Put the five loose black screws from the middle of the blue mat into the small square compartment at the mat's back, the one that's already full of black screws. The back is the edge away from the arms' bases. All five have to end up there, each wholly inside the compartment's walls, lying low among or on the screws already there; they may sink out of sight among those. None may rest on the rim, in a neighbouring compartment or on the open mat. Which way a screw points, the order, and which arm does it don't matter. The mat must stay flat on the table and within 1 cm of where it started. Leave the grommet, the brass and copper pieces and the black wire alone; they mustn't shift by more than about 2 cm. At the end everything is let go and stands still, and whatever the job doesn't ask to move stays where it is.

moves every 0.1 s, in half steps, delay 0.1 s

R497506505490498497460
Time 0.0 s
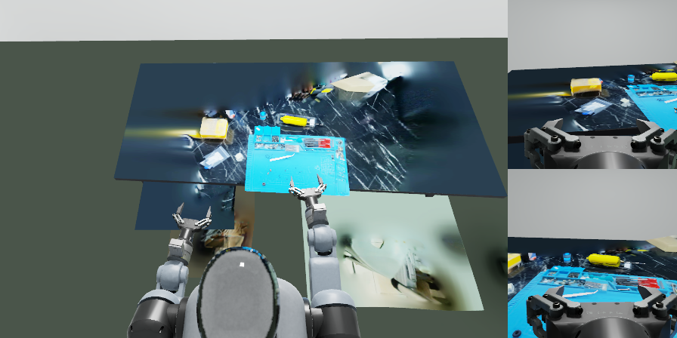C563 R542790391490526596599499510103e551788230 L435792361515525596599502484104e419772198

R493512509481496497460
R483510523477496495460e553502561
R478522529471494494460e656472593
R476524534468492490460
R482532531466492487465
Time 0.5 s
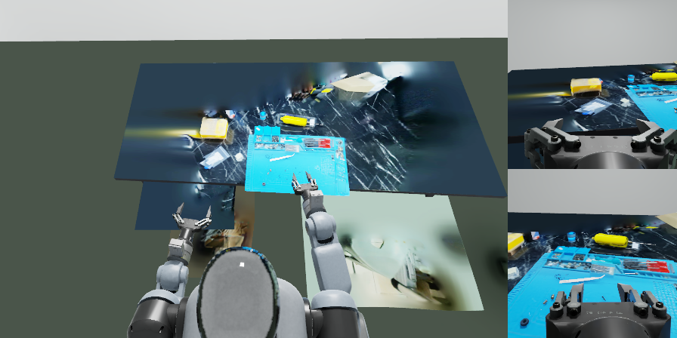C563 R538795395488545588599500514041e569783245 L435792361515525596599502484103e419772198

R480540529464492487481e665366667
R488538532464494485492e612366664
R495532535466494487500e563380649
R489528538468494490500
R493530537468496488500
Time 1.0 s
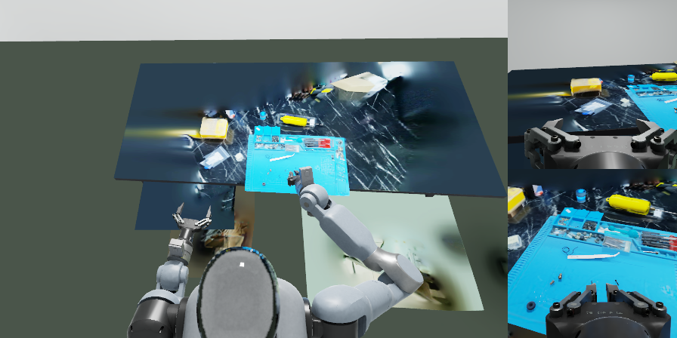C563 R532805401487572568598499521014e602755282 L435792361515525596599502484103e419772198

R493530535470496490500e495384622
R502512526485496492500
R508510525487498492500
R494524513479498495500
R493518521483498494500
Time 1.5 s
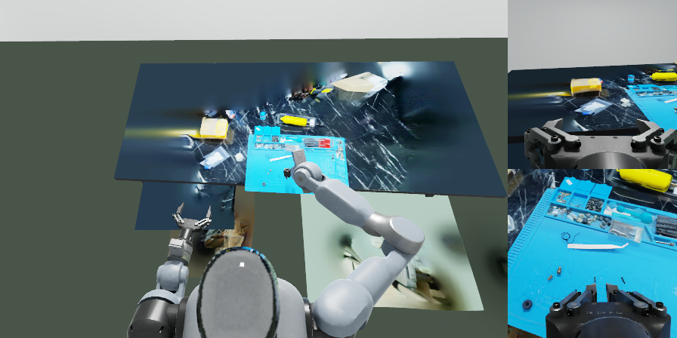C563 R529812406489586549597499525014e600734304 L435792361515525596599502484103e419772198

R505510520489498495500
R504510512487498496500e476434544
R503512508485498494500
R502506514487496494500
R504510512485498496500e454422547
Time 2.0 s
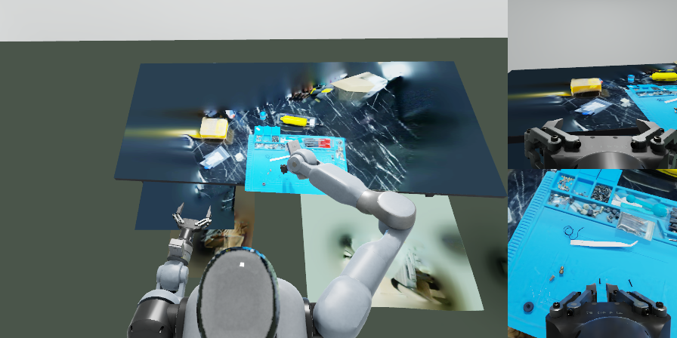C563 R527816408490593536596500527014e593718318 L435792361515525596599502484103e419772198

R508508511487498494500e448422546
R510506513489498493500
R509502509493500495500
R511500507e485480508
R505500503
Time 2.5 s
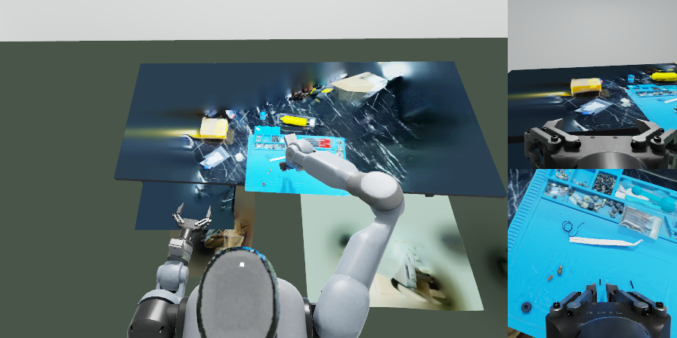C563 R527818410493596526596500529014e583704326 L435792361515525596599502484103e419772198

hold
hold
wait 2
R496502503
R494506503
R494508503
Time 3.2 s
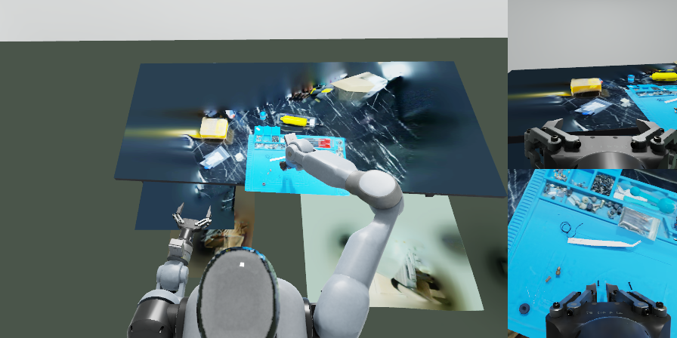C563 R527818410493596527596499529014e581703327 L435792361515525596599502484103e419772198

R494510503e476472514
R498510502e472464514
R505504503
R506506501
R502510500e483480506
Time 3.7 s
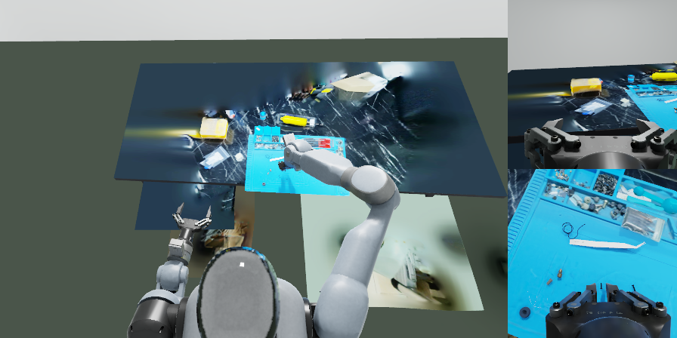C563 R526820411493596527596499529014e577699329 L435792361515525596599502484103e419772198

R502510500e477474509
R506506501
R504506501
R500508500
R500510498e479482507
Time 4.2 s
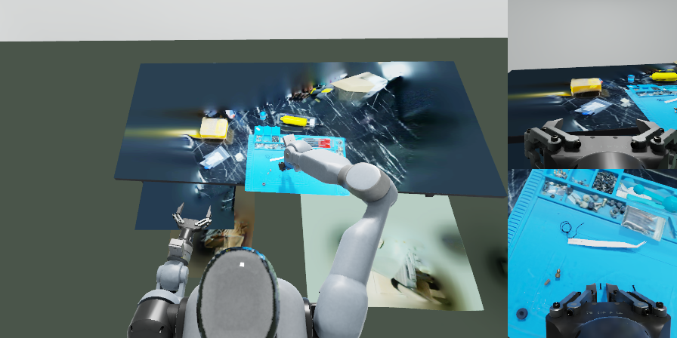C563 R526822411493596527596499529014e574696331 L435792361515525596599502484103e419772198

R502510498e475478508
R500500500500500500500
hold
hold
hold
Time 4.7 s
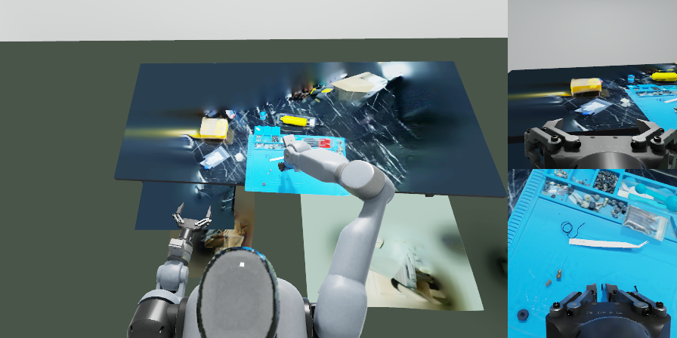C563 R526822411492596527596500528013e571693332 L435792361515525596599502484103e419772198

hold
R502504500
R502506500500498498500
R502508500500498498492
R502508498500500498492e479488507
R504508499500500498495e477484507
R510506501
R510504501
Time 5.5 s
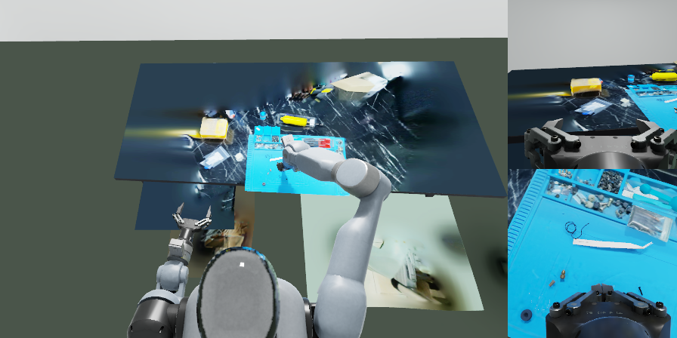C563 R524823411492596526596500529002e568691332 L435792361515525596599502484103e419772198

R510502501
R509484507
R508468511e486470500
R502474512e486474500
R501488506
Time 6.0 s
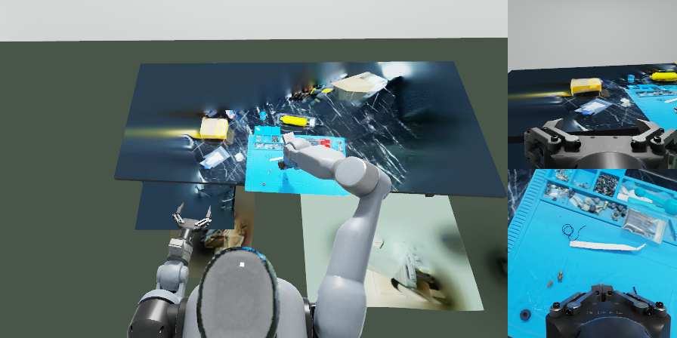C563 R525819412493596526596499529001e566689332 L435792361515525596599502484103e419772198

hold
hold
hold
hold
R497484519508498499500
R493470533516496498500
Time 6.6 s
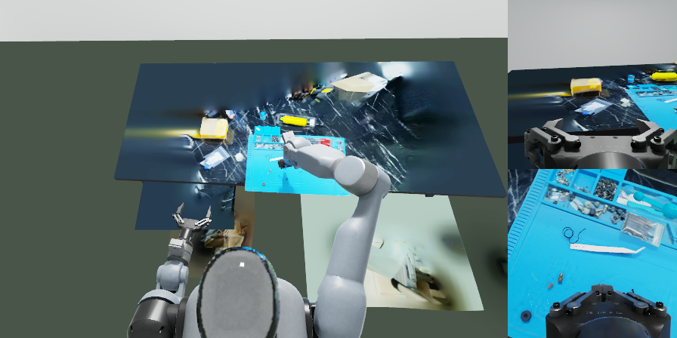C563 R525818414493596528596498529001e565688333 L435792361515525596599502484103e419772198

R487472552516496498500
R483482563514496498500
R481486567514496498500
R483492567512496498500
R484496571512496498500
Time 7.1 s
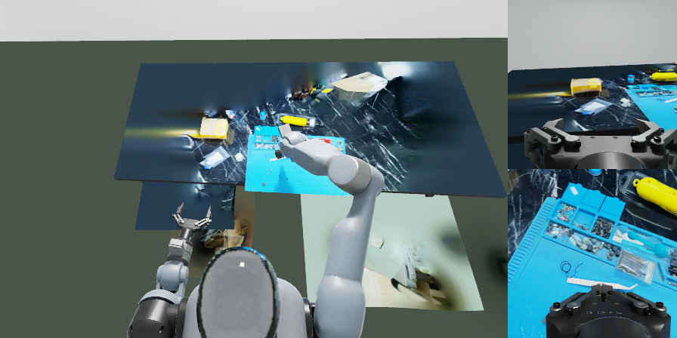C563 R523813427494592539594493532001e561689334 L435792361515525596599502484103e419772198

R483498569514498498500
R483504569514498498500
R483508565512496498500e473556510
R488508558510498499500e479554507
R492508542508500501500
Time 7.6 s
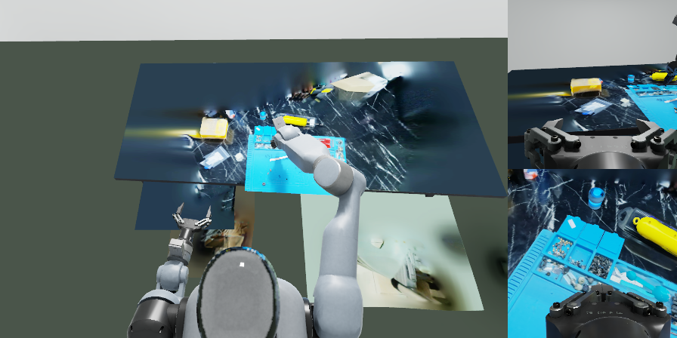C563 R519814444494587549593487534001e553698337 L435792361515525596599502484103e419772198

R492510531508498499500
R491514525508498499500
R495516521508498499500
R496514517506498499500
R498512512504498499500
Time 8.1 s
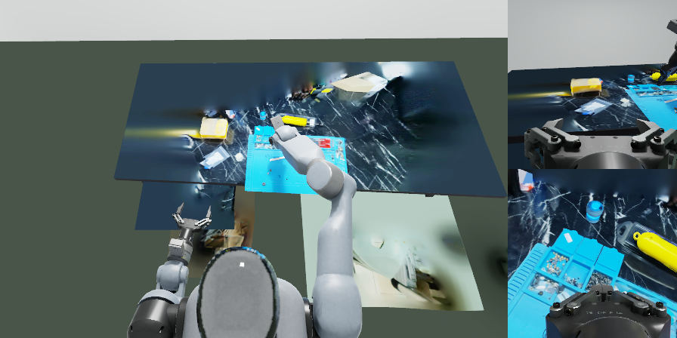C563 R517816451494583555592484535001e549706338 L435792361515525596599502484103e419772198

R495508511504498499500e502524498
R499512508504500497500e506524497
R499516504504500499500
R498516502
R496508501
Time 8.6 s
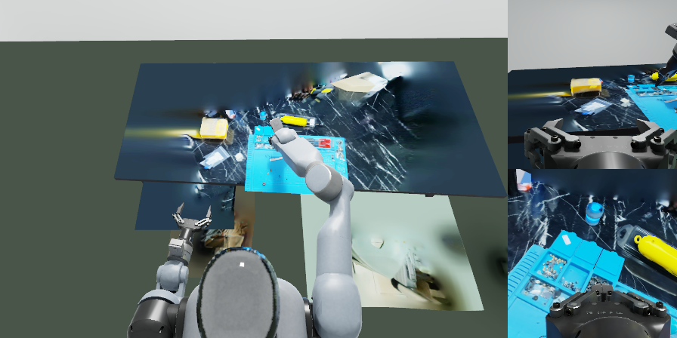C563 R517819454494581558592481535001e549710338 L435792361515525596599502484103e419772198

R498502500
hold
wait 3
R498500500502500500508
R498500500502500500508
R500496498500500500505
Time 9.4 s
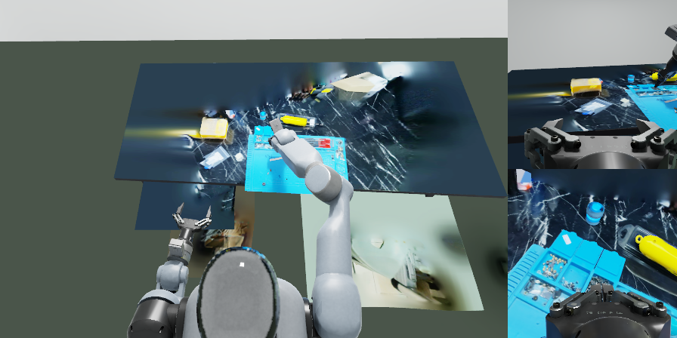C563 R516820454494581559592481535005e549711337 L435792361515525596599502484103e419772198

R500490500
R501478494496504503506
R500472486492506503506
R501468465490508503505e540470494
R500472441486510504500e555464490
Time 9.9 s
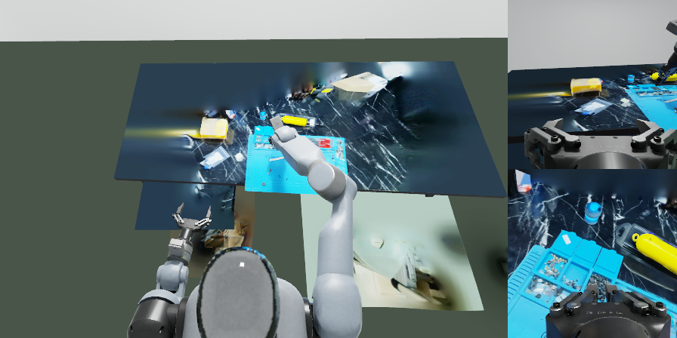C563 R517816451495583556593483533012e552707337 L435792361515525596599502484103e419772198

R493484449490506503500
R489492449492504503500
R495498432490506503500
R502496425488506504500
R494496454492502503500
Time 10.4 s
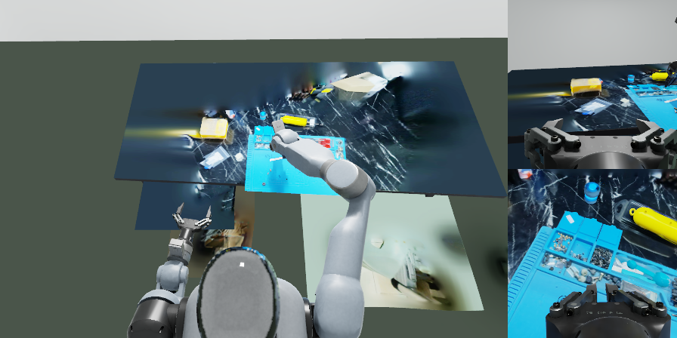C563 R519813436497588548596488527013e563700335 L435792361515525596599502484103e419772198

R494500454494504503500
R499504437492508503500
R500506425488506504500
R496502454492502503500
R496504456494504503500
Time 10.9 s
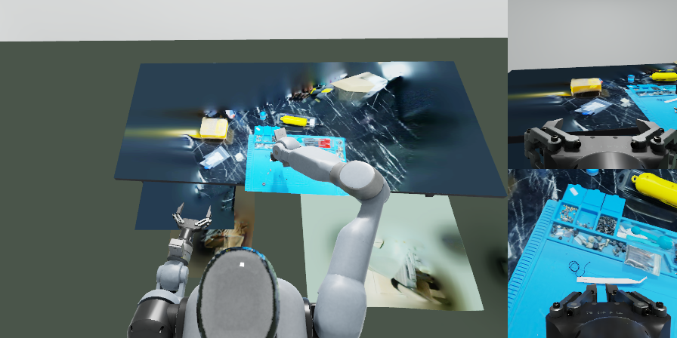C563 R519814422497591541597493523013e570696332 L435792361515525596599502484103e419772198

R500508443492506501500e513482492
R500512439492506501500e513482492
R502508455494504501500
R503512463492504501500
R504512469492506501500
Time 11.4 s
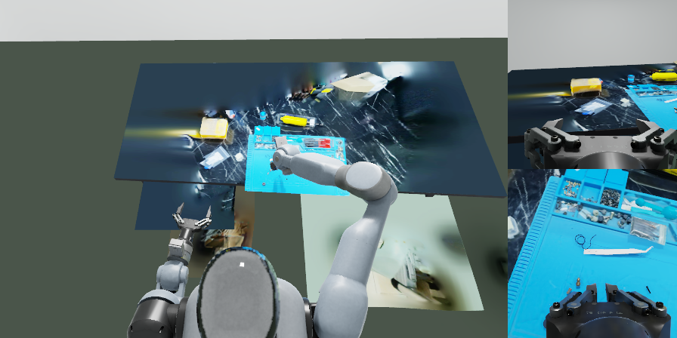C563 R519816409497594534598497518013e574694330 L435792361515525596599502484103e419772198

R502512473494506501500
R503510477494504501500
R499508482
R502506486496502503500
R500510486496504503500
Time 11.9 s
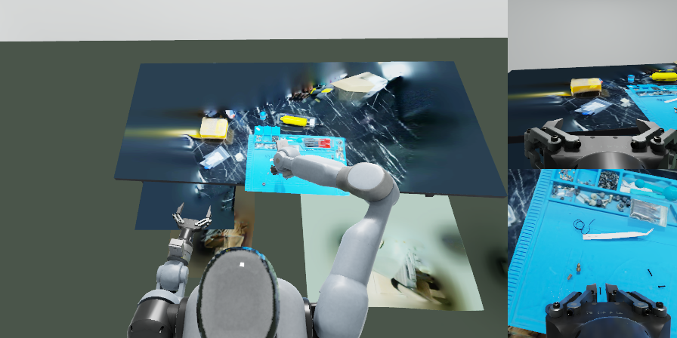C563 R519818405497595530599498516013e575694330 L435792361515525596599502484103e419772198

R501512490e492498503
R499514492496504501500e491500505
R501508494
hold
hold
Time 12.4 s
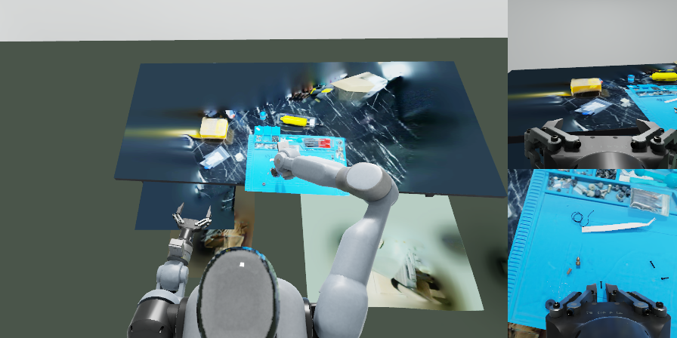C563 R519820403497596528599500513013e574694330 L435792361515525596599502484103e419772198

hold
R500506500
R500510502
R500510502
R500510502
R500508502
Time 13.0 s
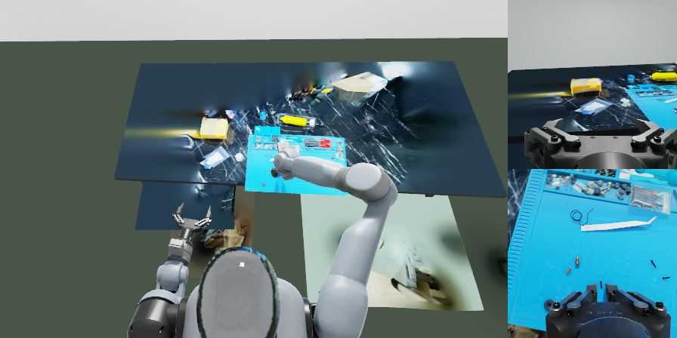C563 R520822403497596527599500513013e574695331 L435792361515525596599502484103e419772198

R500508502
R500508502500502500492
R502508500500502500492
R504508499
R510506499
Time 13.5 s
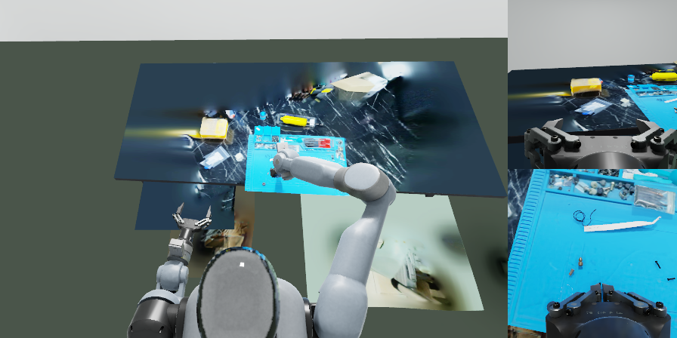C563 R518823403496596528599501512003e573696331 L435792361515525596599502484103e419772198

R510504499
R510502499
R509486505
R510468511
R504474512
R501488508
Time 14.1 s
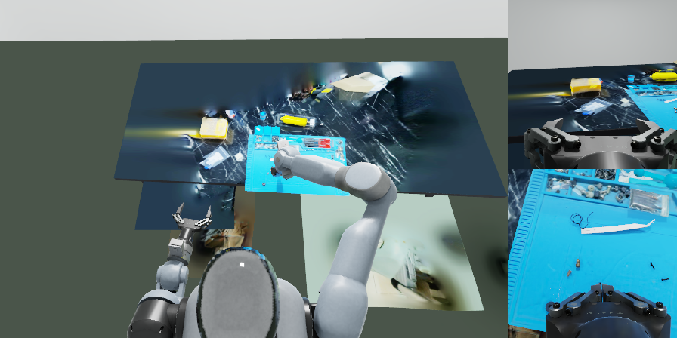C563 R519820404497596527599500512002e573694331 L435792361515525596599502484103e419772198

hold
hold
R500486516508496497500
R498472533514492496500
R495472553514492498500
R495482565514492498500
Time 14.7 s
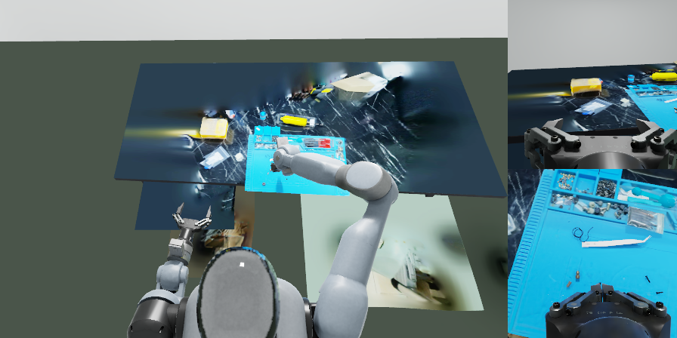C563 R519815409497594533599498515002e573693331 L435792361515525596599502484103e419772198

R499486563512494496500
R500494561510496497500
R500496569512494498500
R501498564512496498500
R503502564512496496500
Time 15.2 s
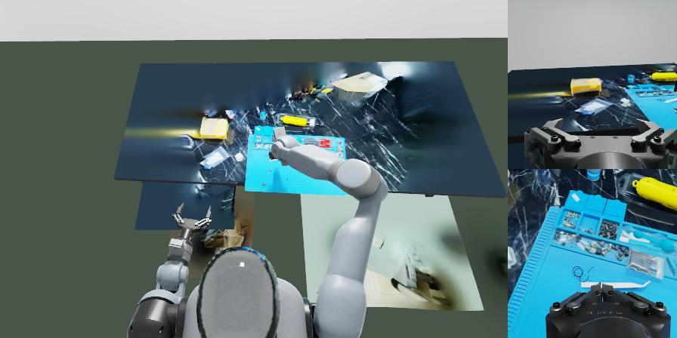C563 R517812426496590543598494521002e567695333 L435792361515525596599502484103e419772198

R498504571514494496500
R501504564512494496500
R503506564512496498500
R503510562512496498500
R504512554510496497500
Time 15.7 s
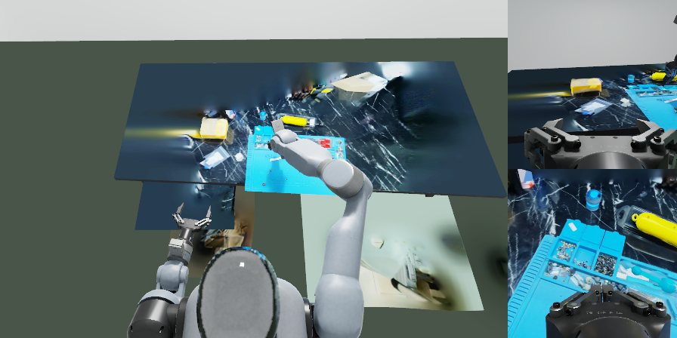C563 R516813442495585552596490526002e559701336 L435792361515525596599502484103e419772198

R504508540506498497500
R504508532508498497500e490530501
R504512526508496497500e496532499
R499516518506496501500
R499510518506498501500
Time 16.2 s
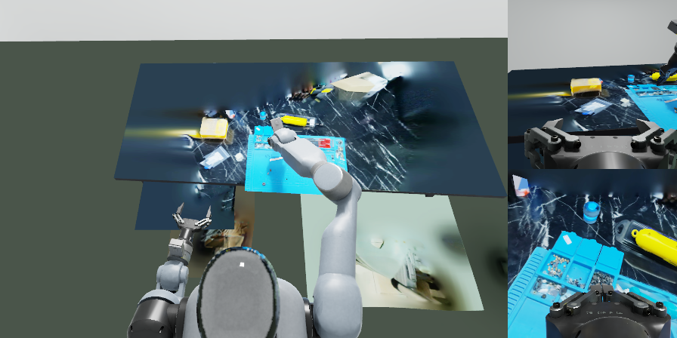C563 R516816451495582557595486528002e554709337 L435792361515525596599502484103e419772198

R500508514506498499500
R499508510
R501510508504498497500
R501512506506498497500
R500514502
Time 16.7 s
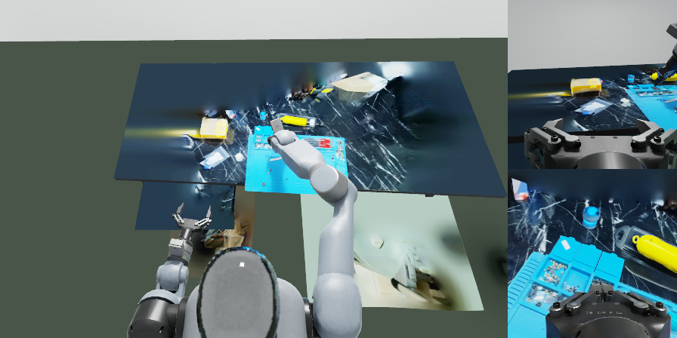C563 R516818454494579561594484529002e552712337 L435792361515525596599502484103e419772198

R500510500
Re506508497
Re508506499
hold
hold
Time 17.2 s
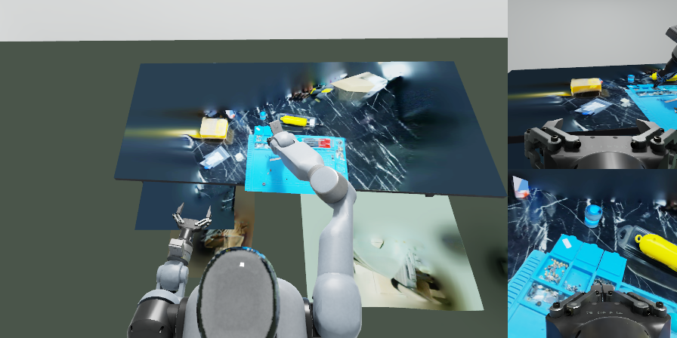C563 R515820454494579561594484530002e553714337 L435792361515525596599502484103e419772198

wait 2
R502500500500498500506
R502498500500498500506
R502494500500500500505
R498490500
R501480494496496501507
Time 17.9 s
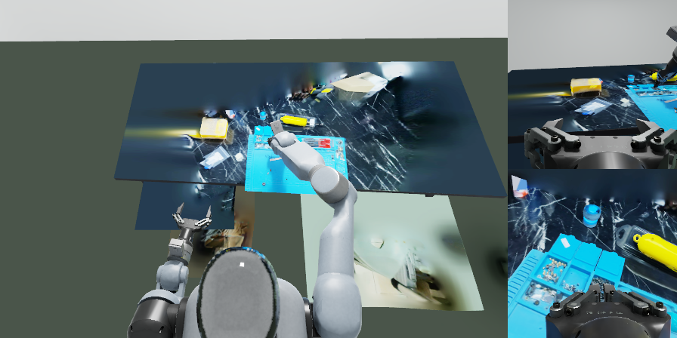C563 R516819454494579561594483530006e554713337 L435792361515525596599502484103e419772198

R505472489490494499507
R518466471486492498505
R528468452484490498500
R523482464488494500500e537470493
R519492459490494499500
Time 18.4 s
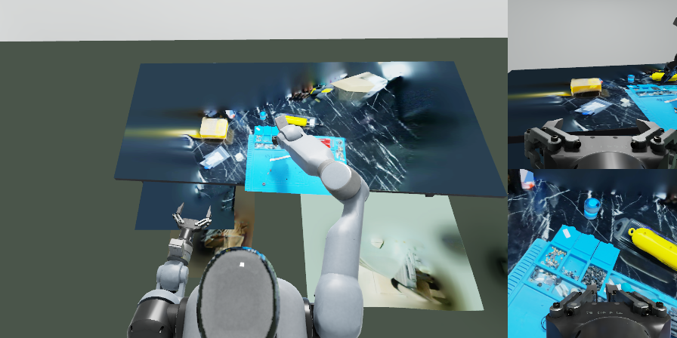C563 R521813448492585552592486536013e560705336 L435792361515525596599502484103e419772198

R518498441486492500500
R530496439486492498500
R530498441486492498500
R527504436484492500500
R532506439486492500500
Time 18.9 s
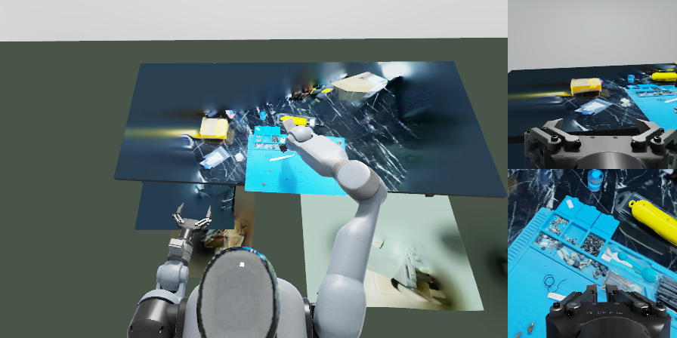C563 R527813434490591541590490543013e569698333 L435792361515525596599502484103e419772198

R532510439486492498500e513458490
R528512442486492498500e501456494
R526508452490492497500
R519508465494496499500
R516512469492496499500
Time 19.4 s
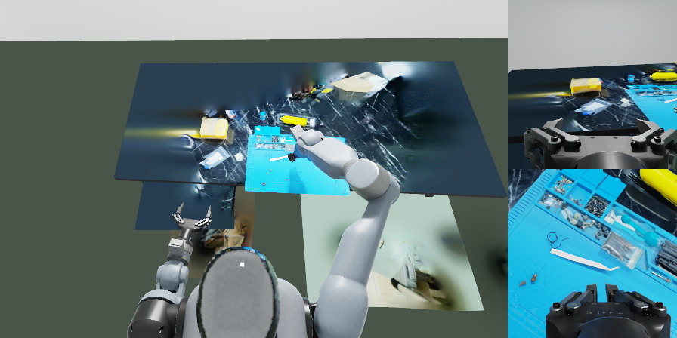C563 R535815420489595530587494549013e573691330 L435792361515525596599502484103e419772198

R511512474490494499500e475478508
R511510480492496499500e465474511
R513504490494496497500
R510504488494496499500
R509504493
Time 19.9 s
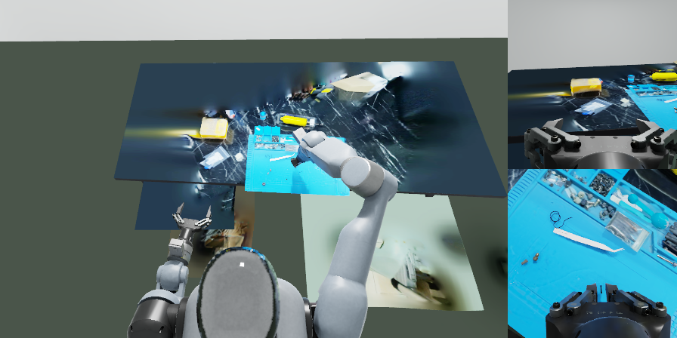C563 R538818414489597522585498552013e569688331 L435792361515525596599502484103e419772198

R505510491496498499500e473490508
R505512489494496499500e465492511
R505508495496496499500
R506502503
hold
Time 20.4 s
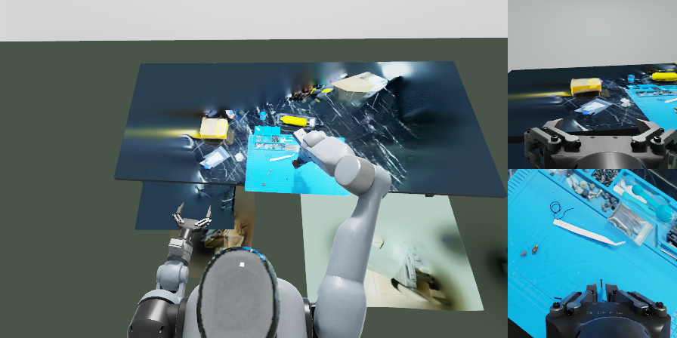C563 R539820413489598519584499554013e565687332 L435792361515525596599502484103e419772198

hold
hold
hold
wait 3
R500506500
R498512502
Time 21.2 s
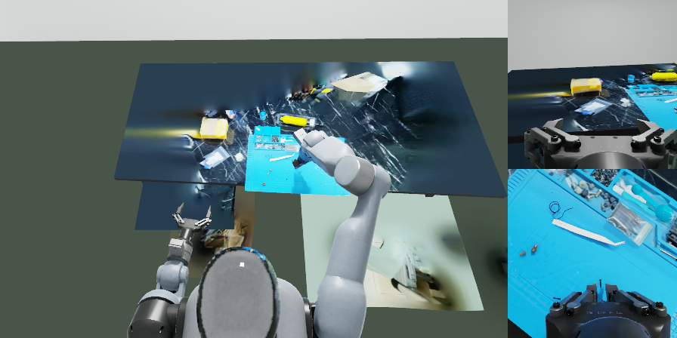C563 R539820413489598518584499554013e565687333 L435792361515525596599502484103e419772198

R498512502
R498510502e479502507
R499506504e477498507
R501506504
R500506502500498500492
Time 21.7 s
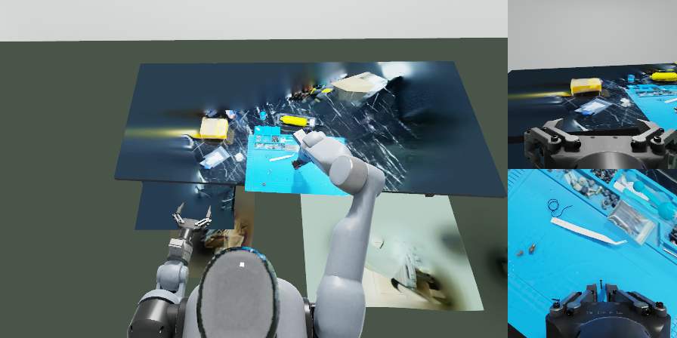C563 R539822413489598518584500554013e562688334 L435792361515525596599502484103e419772198

R500508500500498500492
R502506502
R506506501
R506502501
R506500501e486494502
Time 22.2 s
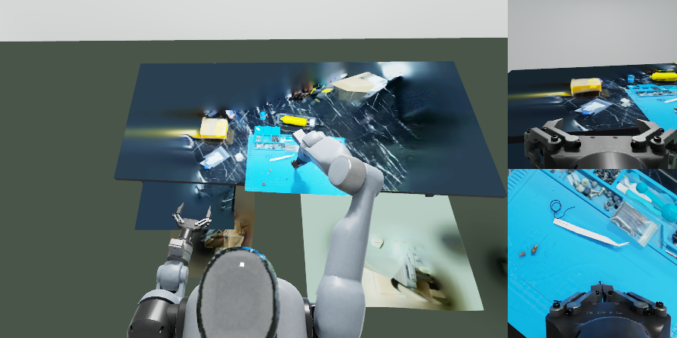C563 R538823413488598517584500555002e561688334 L435792361515525596599502484103e419772198

R503484506e486484500
R502468512
R497474510
R497488508
hold
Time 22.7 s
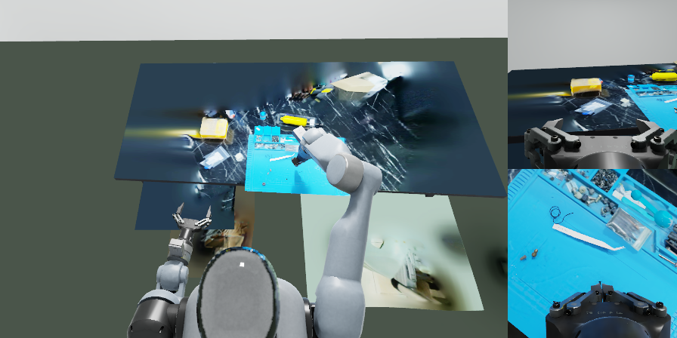C563 R538819414489598518584500555002e559685334 L435792361515525596599502484103e419772198

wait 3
R490484516510496497500
R482470533520494495500
R468470547520492495500
R463482556516492496500
R460486564516494496500
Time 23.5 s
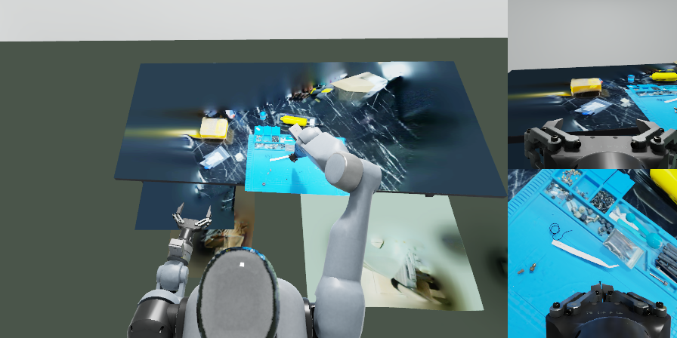C563 R535814422492596528581490558002e558683334 L435792361515525596599502484103e419772198

R467492565518494496500
R465496567518494498500e489538510
R465500566516494496500e491546509
R465504566516496498500
R466506563516496498500
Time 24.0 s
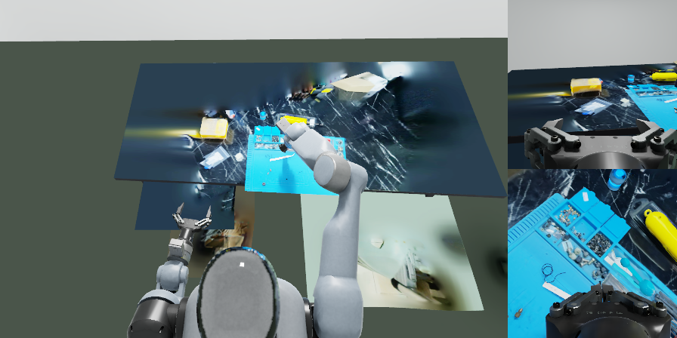C563 R526813438494591541577478560002e552691336 L435792361515525596599502484103e419772198

R473508554514496496500
R481504541512496496500
R487508534512496498500e500534502
R492514527512496498500e506536501
R491516519510498499500
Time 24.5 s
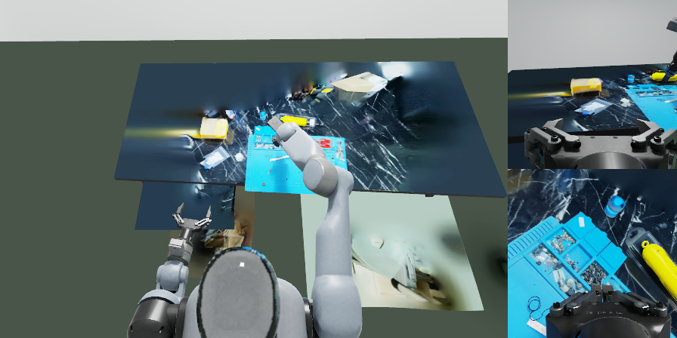C563 R520815449494586551573469561002e546701338 L435792361515525596599502484103e419772198

R490510516508498499500
R488506514506498499500
R496506513506498499500
R495508511506498499500e512522498
R499514506506498497500e516524498
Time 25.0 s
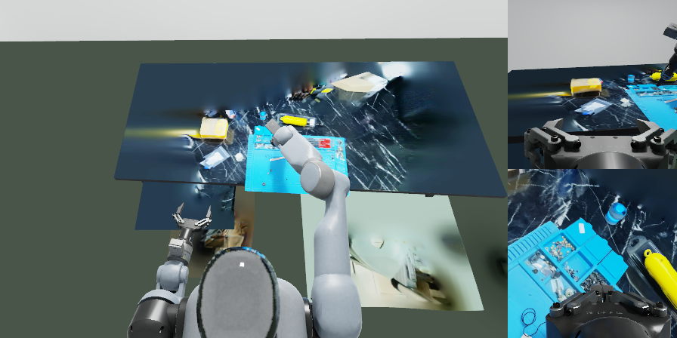C563 R518818453495582557570463560002e545706338 L435792361515525596599502484103e419772198

R498516502506500501500
R498508500
hold
hold
hold
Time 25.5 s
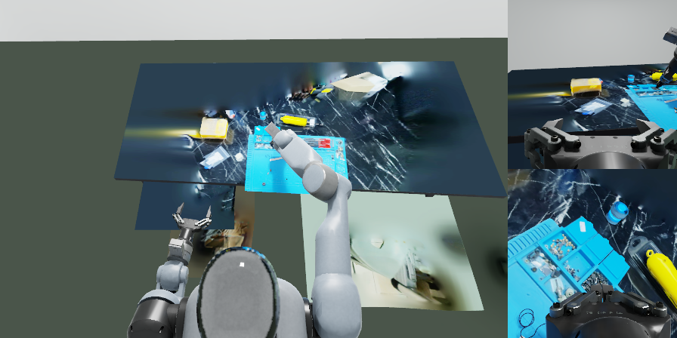C563 R518820453494581559571461559002e547709338 L435792361515525596599502484103e419772198

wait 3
R500500502500500500507
R500498500500500500507
R500494500500500500505
R500492500
R502484500495494497506
R503480495491486493506
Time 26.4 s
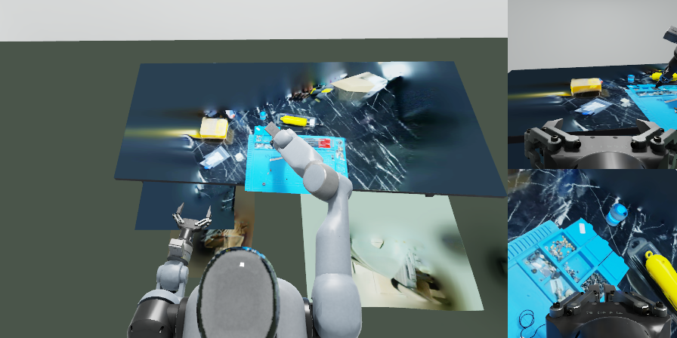C563 R517819453494581558570462561008e548708338 L435792361515525596599502484103e419772198

R516470486488478490505e518474499
R524468472486474486500e528464496
R530476455484476488500
R529482445482474488500
R536492438482472486500
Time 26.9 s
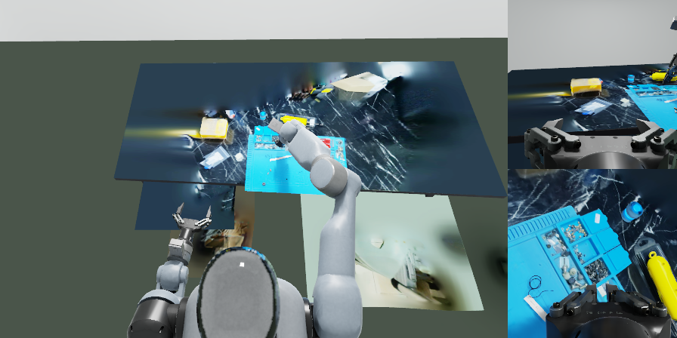C563 R521813445491588546551465578014e552700337 L435792361515525596599502484103e419772198

R540494442484472486500
R536500438484472486500e529474492
R538502438484472484500e531480492
R532504437482472488500
R528504440482472488500
